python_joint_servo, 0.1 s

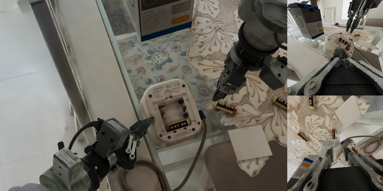R joints -103 -74 33 89 -69 19 37, 543 -223 77, 14 19 -97, -80 60 0, 31. L joints 31 -56 18 -101 -38 16 16, 534 -83 56, 49 -84 -23, -86 -51 -1, 0. Camera 122 67 815, 52 -17 -84, -31 -95 0
right.servo_j([-1.790, -1.290, 0.573, 1.551, -1.201, 0.340, 0.652])
right.gripper.move(0.031)
left.servo_j([0.540, -0.976, 0.322, -1.765, -0.669, 0.283, 0.277])
left.gripper.move(0.000)

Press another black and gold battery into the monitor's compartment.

right.servo_j([-1.834, -1.324, 0.592, 1.489, -1.202, 0.428, 0.669])
right.gripper.move(0.032)
left.servo_j([0.542, -0.975, 0.332, -1.759, -0.669, 0.303, 0.276])
